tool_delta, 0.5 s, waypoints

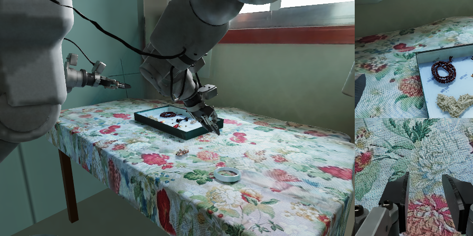R 114 257 714, 49 78 38, 61 1 -79, 32. L -221 164 1035, 77 24 59, 61 3 -79, 100. Camera 327, 0 29 96, 100 0 0

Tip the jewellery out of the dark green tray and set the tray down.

R587367559506519492501
